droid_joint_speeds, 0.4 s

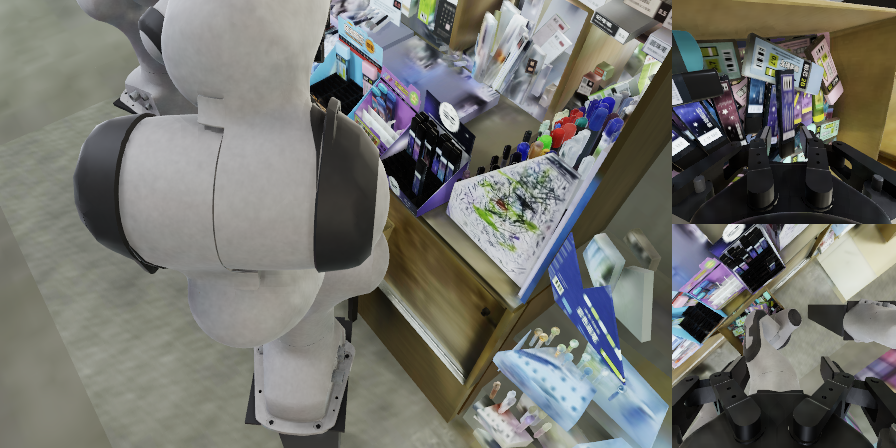R joints -1 -40 0 -134 0 92 44, 184 -102 429, -1 -3 -100, -54 -84 3, 85. L joints -27 60 14 -114 0 141 65, 195 35 -199, 6 57 -82, 5 82 57, 34. Camera -125 -739 925, 27 52 -81, 88 -47 0

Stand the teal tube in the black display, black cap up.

[0.00, 0.00, 0.00, 0.00, 0.00, 0.00, 0.00, 0.00, 0.39, -0.19, -0.22, -0.57, -0.08, 1.04, 0.22, 0.59]
